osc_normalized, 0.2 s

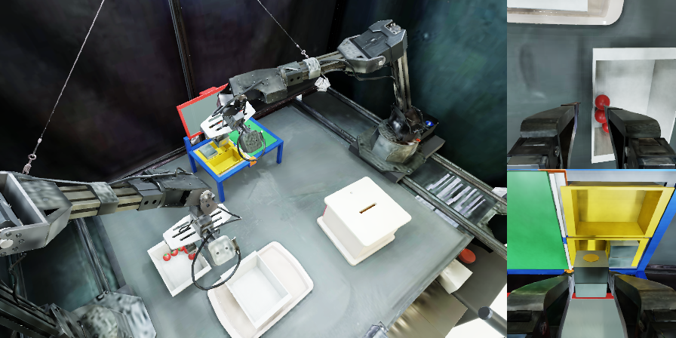R 284 -3 147, 40 3 -91, -9 100 0, 37. L 71 207 55, -1 17 -99, -5 98 17, 25. Camera -246 265 681, 53 -38 -76, -59 -81 0

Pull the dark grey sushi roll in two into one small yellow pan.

[0.001, 0.005, -0.019, 0.000, 0.000, 0.000, 1.00, -0.001, 0.002, -0.018, 0.000, 0.000, 0.000, 0.24]
